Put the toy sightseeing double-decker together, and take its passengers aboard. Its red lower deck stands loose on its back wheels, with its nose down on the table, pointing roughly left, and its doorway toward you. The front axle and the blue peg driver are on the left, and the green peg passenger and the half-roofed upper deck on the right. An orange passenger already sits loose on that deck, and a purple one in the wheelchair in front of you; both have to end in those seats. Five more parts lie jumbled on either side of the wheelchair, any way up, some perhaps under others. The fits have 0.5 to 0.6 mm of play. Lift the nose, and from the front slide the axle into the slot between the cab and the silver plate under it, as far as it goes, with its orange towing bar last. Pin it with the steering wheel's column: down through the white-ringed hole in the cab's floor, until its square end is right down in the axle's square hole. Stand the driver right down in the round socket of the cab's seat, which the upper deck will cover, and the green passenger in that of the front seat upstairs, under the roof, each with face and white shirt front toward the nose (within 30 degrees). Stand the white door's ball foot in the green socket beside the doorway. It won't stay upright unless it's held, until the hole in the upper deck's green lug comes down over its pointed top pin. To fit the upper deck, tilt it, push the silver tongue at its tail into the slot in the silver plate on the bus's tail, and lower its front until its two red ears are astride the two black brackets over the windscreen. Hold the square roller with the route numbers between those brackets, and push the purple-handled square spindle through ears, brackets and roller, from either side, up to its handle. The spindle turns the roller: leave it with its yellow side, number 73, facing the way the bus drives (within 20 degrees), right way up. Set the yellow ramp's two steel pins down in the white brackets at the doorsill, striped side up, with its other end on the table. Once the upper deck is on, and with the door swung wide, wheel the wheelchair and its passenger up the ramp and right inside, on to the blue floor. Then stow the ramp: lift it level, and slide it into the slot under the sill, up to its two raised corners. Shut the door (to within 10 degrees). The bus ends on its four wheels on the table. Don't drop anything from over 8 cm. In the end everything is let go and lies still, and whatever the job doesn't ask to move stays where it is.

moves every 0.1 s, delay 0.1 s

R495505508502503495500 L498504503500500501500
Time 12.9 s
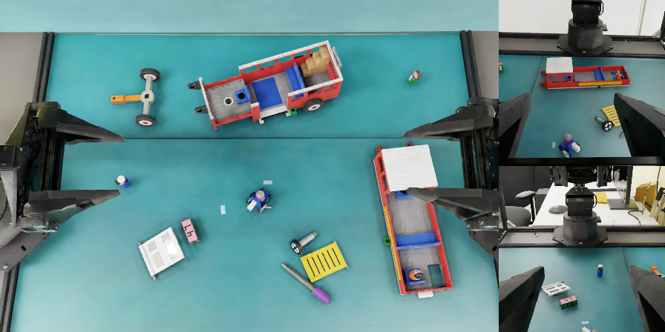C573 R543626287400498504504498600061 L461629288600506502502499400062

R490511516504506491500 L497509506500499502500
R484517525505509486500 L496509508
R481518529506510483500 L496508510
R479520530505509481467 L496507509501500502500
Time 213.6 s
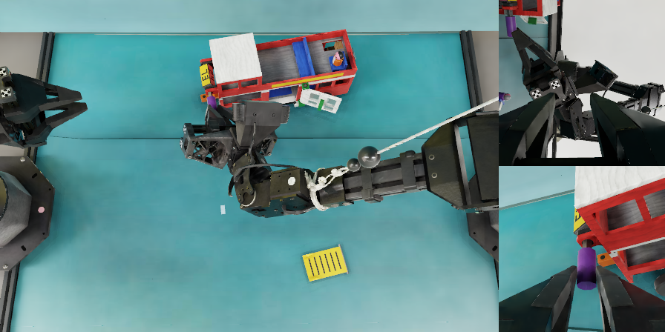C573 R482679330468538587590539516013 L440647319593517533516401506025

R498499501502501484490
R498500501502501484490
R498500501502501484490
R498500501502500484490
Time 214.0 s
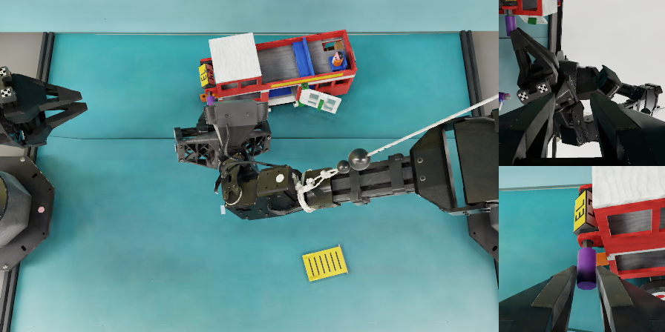C573 R482679331476541588597517518013 L440647319593517533516401506025

R498499501502500484490
R497499501502500485490
R497500501503501485490
R497500501503501484490
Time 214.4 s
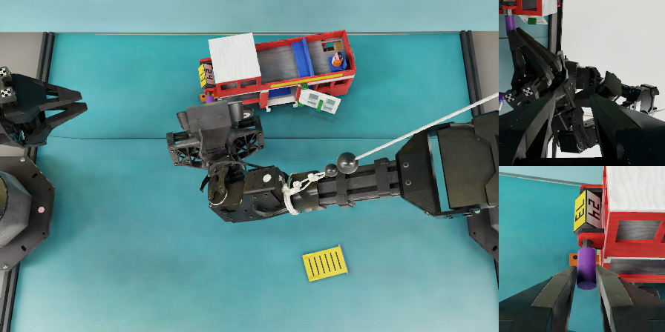C573 R482679331485543589598495519013 L440647319593517533516401506025

R497499501503501484490
R497499501502500485490
R498499502502500485490
R498499502503500485490
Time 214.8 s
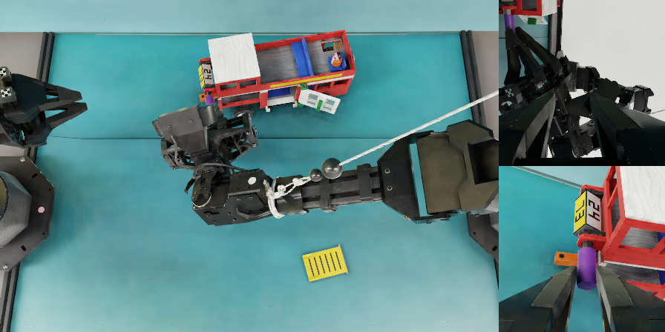C573 R481679331494541591594472518013 L440647319593517533516401506025

R497498502503501485490
R497498503503501485490
R497498503503500485490
R497498503503500485490
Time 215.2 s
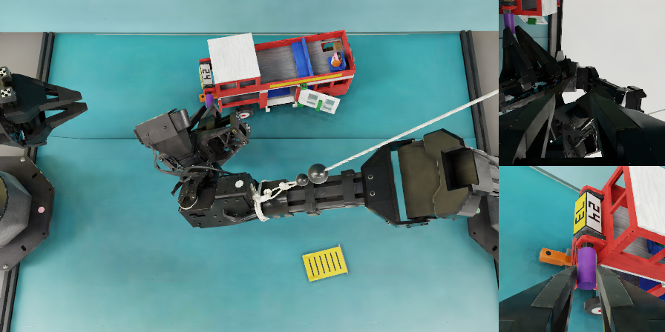C573 R481680332503538593586451517013 L440647319593517533516401506025

R497498503504500485490
R497498503504500485490
R498497506503501488490
R499497509502501491490
